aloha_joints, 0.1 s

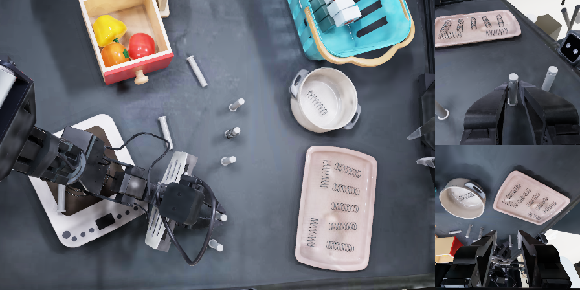R joints 15 -42 50 2 53 -2, -71 -239 175, -14 45 -88, -96 -29 0, 32. L joints -24 24 53 -6 -59 2, -170 50 43, -31 -89 -33, -95 33 -1, 10. Camera -120 202 715, 10 -22 -97, -3 -97 22
[-0.417, 0.420, 0.922, -0.109, -1.021, 0.028, 0.17, 0.259, -0.736, 0.877, 0.033, 0.917, -0.042, 0.53]

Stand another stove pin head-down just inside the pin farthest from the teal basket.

[-0.415, 0.427, 0.921, -0.101, -1.026, 0.022, 0.00, 0.259, -0.736, 0.877, 0.033, 0.917, -0.042, 0.53]
